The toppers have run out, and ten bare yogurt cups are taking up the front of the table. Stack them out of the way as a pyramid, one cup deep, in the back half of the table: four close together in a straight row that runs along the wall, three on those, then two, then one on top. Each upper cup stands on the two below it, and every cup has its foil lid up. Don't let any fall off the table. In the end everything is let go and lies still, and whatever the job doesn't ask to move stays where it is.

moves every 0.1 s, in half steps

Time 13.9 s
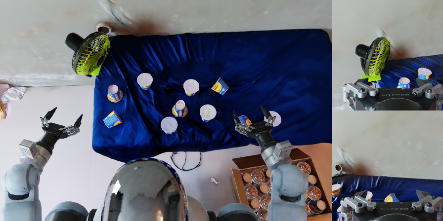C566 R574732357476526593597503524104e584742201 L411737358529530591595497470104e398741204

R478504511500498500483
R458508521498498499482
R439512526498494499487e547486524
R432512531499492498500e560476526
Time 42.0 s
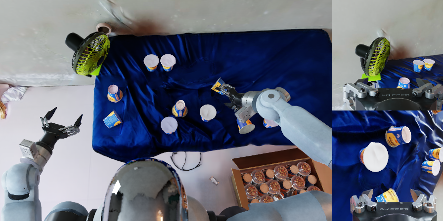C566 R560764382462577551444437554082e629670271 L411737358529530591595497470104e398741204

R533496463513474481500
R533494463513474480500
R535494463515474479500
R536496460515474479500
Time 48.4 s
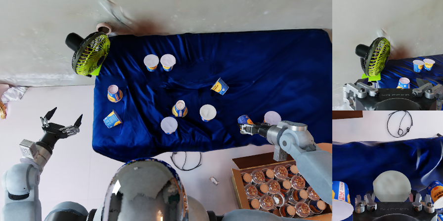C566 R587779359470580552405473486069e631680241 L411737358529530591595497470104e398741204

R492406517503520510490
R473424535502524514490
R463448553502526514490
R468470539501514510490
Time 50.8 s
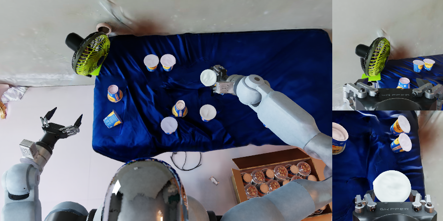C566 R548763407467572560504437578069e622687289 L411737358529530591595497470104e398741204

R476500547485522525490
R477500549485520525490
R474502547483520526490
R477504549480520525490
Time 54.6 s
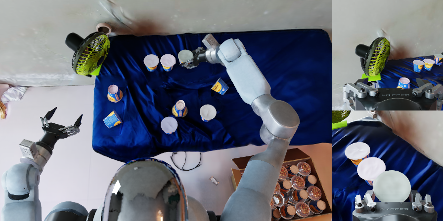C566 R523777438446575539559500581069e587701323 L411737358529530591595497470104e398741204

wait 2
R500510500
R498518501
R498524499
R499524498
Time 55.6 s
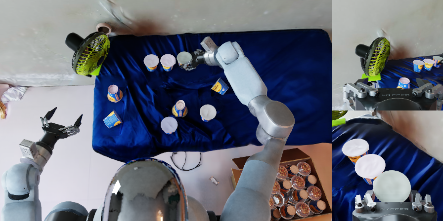C566 R522782438446574540559500581069e585703324 L411737358529530591595497470104e398741204

R501514498
R501510498
R503508497
R501508498
R501508498
R501508496
R503506495
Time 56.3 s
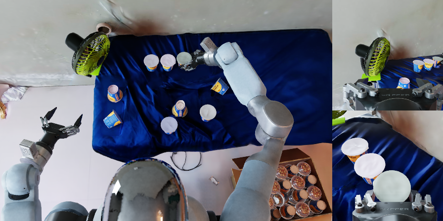C566 R521782438446574540559500581069e585704324 L411737358529530591595497470104e398741204

R503506495
R503506497
R503506497
R503506497
R503506497
R503506497
R501506498498500501514
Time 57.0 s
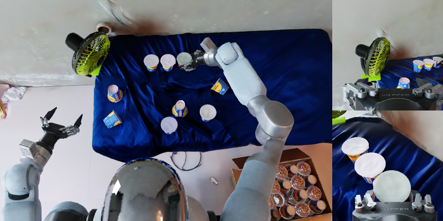C566 R522783438446574539559500581070e585704324 L411737358529530591595497470104e398741204

R501504498498500501514
R500502500500500500512
R498502499500500500505
hold
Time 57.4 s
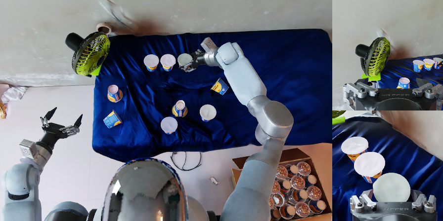C566 R522783438446575539559500581082e586703324 L411737358529530591595497470104e398741204

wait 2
R512484490
R525466480
R539438476
R536418473
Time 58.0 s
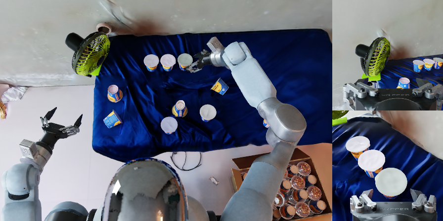C566 R529776433447575539560501580082e594700319 L411737358529530591595497470104e398741204

R538434466502502501500
R540460459
R542476450500502500500
R523486470
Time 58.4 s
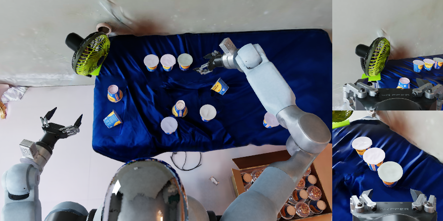C566 R539768426448575541562500579082e606696310 L411737358529530591595497470104e398741204

R523490470500502500500
R536490458500504500500
R555490453500508500500
R524492470e528480469
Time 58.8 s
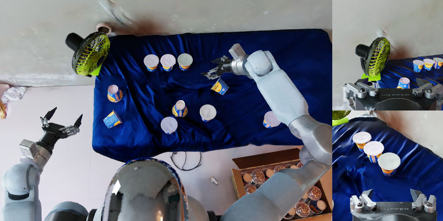C566 R547766418450575543565500576082e614695301 L411737358529530591595497470104e398741204

R521494467501502502500e526478469
R540492459500504500500
R559494451499508498500
R524496470
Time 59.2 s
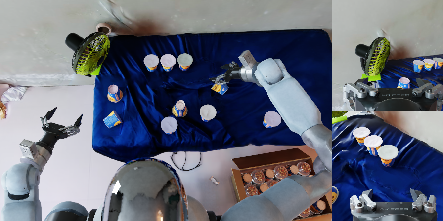C566 R555765411452575545568500573082e620691292 L411737358529530591595497470104e398741204

R522496468500502500500
R538492458500506500500
R557494452500508500500
R526496469
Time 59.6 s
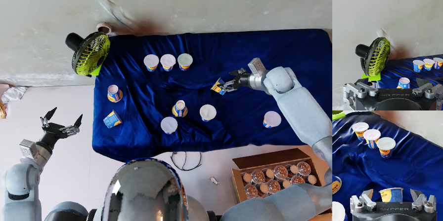C566 R564765403454575546571500571082e625689283 L411737358529530591595497470104e398741204

R524496470501504502500
R536494460501508502500
R555496453500510500500e522476439
R526496469e513480465
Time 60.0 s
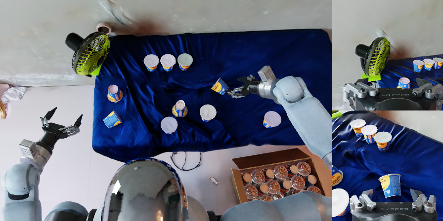C566 R572764395456575549574501567082e628687273 L411737358529530591595497470104e398741204

R529496471500504500500
R539494461502506499500
R555496453502510499500
R526500467
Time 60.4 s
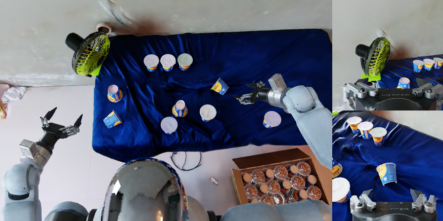C566 R580763388458575552578500563082e631684263 L411737358529530591595497470104e398741204

R528502467498504501500
R540500459500506500500
R556502450500508500500
R526502469
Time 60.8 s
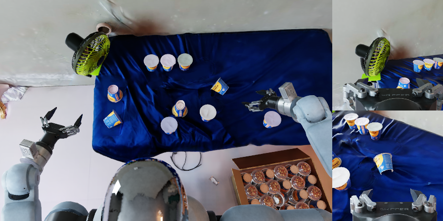C566 R589763380461575553580500559082e632681254 L411737358529530591595497470104e398741204

R528500469500504500500
R539500457500506500500
R556502448498510501500
R526502469
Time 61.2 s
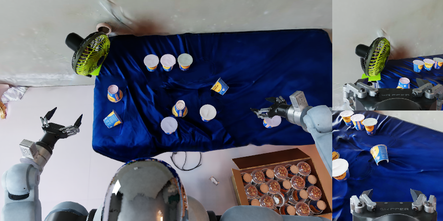C566 R597763373463575555583500555082e632678245 L411737358529530591595497470104e398741204

R529502471500504500500
R540502459501504502500
R556506448500508500500
R535504469
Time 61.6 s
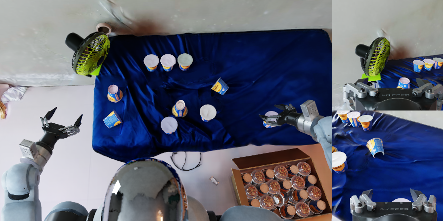C566 R605763365465574557585500552082e631676237 L411737358529530591595497470104e398741204

R531506470
R539508461500502500500
R554512457500508500500e492472471
R537508468e495476483
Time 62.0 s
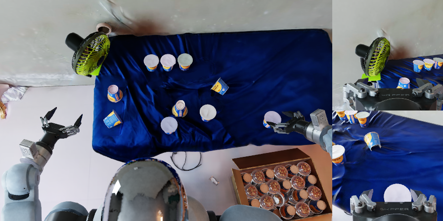C566 R613764358466574558587500550082e630673232 L411737358529530591595497470104e398741204

R527516479
R523520487500502500500
R521524486
R517520489
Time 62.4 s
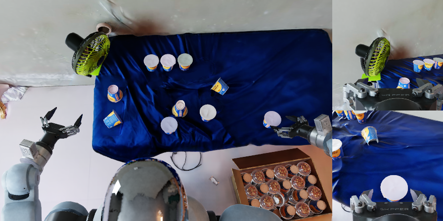C566 R617768355467574559587500549082e629671231 L411737358529530591595497470104e398741204

R514514492
R512514492500502500500
R510512493
R510512493
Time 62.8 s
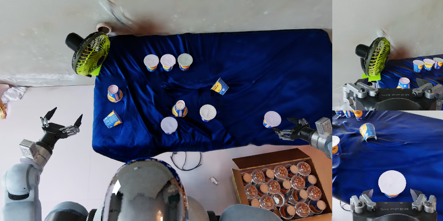C566 R619770354467574559587500549082e629671231 L411737358529530591595497470104e398741204

R510512493498502501500
R507510494
R503504497
hold
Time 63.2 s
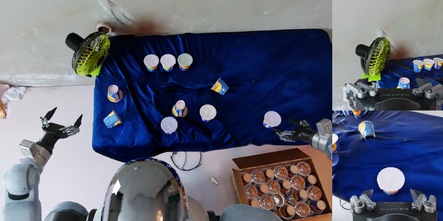C566 R620771353467574559588501548082e630671232 L411737358529530591595497470104e398741204

hold
hold
R492520517502500499514
R484538530502500499514
R479542527498500501510
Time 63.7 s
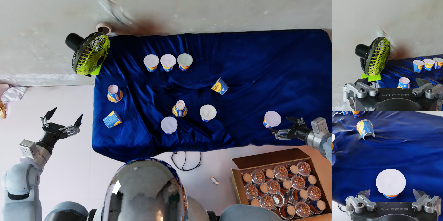C566 R617776357467574559588500548094e630673236 L411737358529530591595497470104e398741204

R493522512
R497518509
R496520514
R489520514
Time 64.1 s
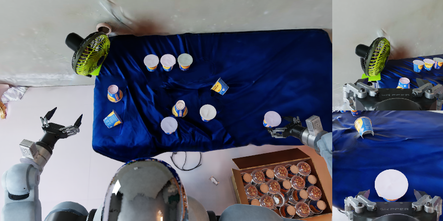C566 R616780360468574559588500548096e631675240 L411737358529530591595497470104e398741204

R495516512
R498514509
R496512507
R496512507
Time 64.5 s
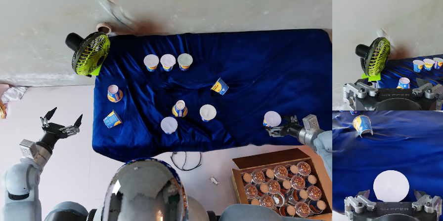C566 R615782362468574559588500548096e632676242 L411737358529530591595497470104e398741204

R496512507
R498512507
R501508502
hold
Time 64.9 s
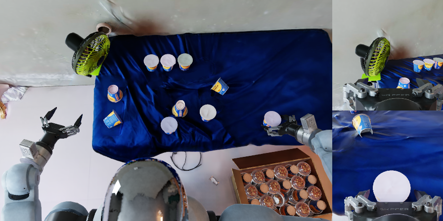C566 R614784363467574559588500548096e632677244 L411737358529530591595497470104e398741204

hold
hold
R500500500500500500460
R500500500500500500460
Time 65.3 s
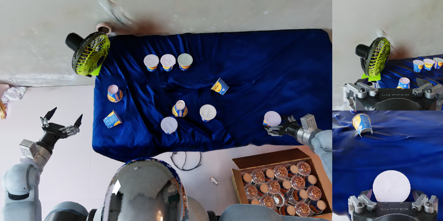C566 R614784363468574559588500548077e632677244 L411737358529530591595497470104e398741204

R500500500500500500460
R500500500500500500471
R500500500500500500471
R500500500500500500471
